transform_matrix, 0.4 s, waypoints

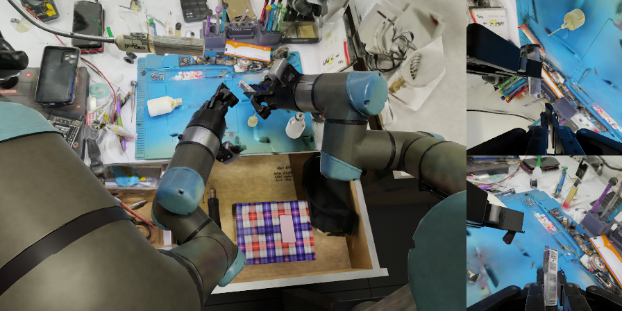R 582 -83 99, 47 52 -71, 82 -55 15, 17. L 569 -6 133, 86 -32 -39, -8 67 -73, 6. Camera 193 42 776, 32 -9 -94, -9 -99 6
right matrix: 0.318 0.820 0.475 0.582 0.655 -0.553 0.516 -0.083 0.686 0.147 -0.713 0.099; gripper: 0.017
left matrix: -0.499 -0.084 0.863 0.569 -0.665 0.675 -0.319 -0.006 -0.556 -0.733 -0.392 0.133; gripper: 0.006

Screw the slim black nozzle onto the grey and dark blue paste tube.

right matrix: 0.261 0.648 0.715 0.559 0.219 -0.762 0.610 -0.095 0.940 -0.002 -0.341 0.134; gripper: 0.000
left matrix: -0.450 0.241 0.860 0.562 -0.663 0.554 -0.503 -0.037 -0.598 -0.797 -0.090 0.194; gripper: 0.000
